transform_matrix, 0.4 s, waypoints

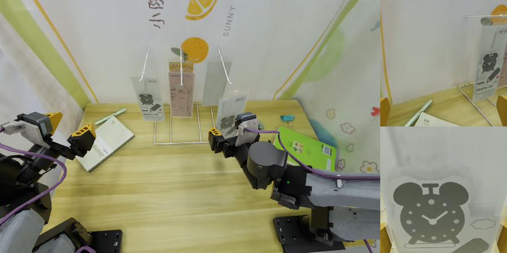R 271 -96 189, 96 22 -17, 22 -97 0, 85. L 279 334 232, 92 -40 1, -40 -92 0, 93. Camera -13 54 620, 56 -7 -83, -7 -100 3
right matrix: 0.160 0.223 0.962 0.271 0.041 -0.975 0.219 -0.096 0.986 0.004 -0.165 0.189; gripper: 0.085
left matrix: -0.010 -0.399 0.917 0.279 0.000 -0.917 -0.399 0.334 1.000 -0.004 0.009 0.232; gripper: 0.093

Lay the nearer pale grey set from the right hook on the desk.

right matrix: 0.505 0.357 0.786 0.228 0.286 -0.928 0.238 -0.102 0.814 0.105 -0.571 0.141; gripper: 0.066
left matrix: -0.009 -0.403 0.915 0.279 -0.003 -0.915 -0.403 0.333 1.000 -0.007 0.007 0.231
